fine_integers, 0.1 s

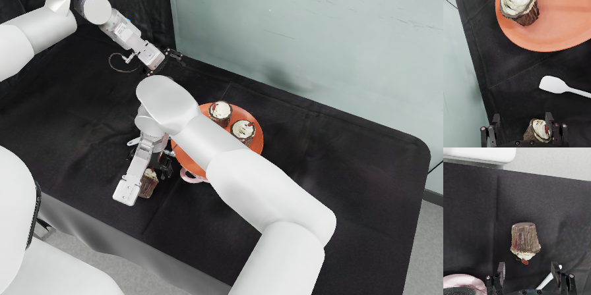R 374 129 99, -5 25 -97, -16 95 25, 70. L 616 211 156, 28 -51 -82, -85 27 -45, 71. Camera 73 -227 871, 47 25 -84, 47 -88 0
37433,12938,9861,2615,-30783,-3984,7017,61649,21089,15588,16240,-24595,9304,7076

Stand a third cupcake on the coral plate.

37863,12765,9544,2567,-30930,-3687,7140,63488,23948,14359,14786,-27394,7914,7140
